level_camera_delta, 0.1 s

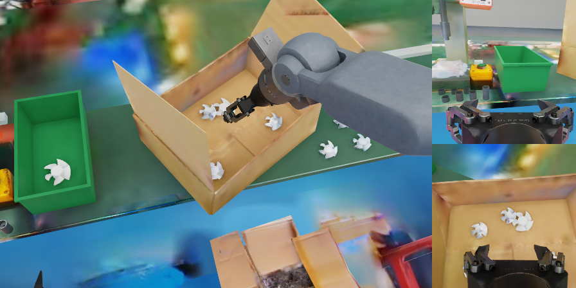R 95 713 523, -26 91 34, 79 -1 62, 79. L -334 776 176, -8 31 95, 100 -3 9, 103. Camera 850, 5 85 52, 100 -6 0

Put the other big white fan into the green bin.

R498504507501494501501
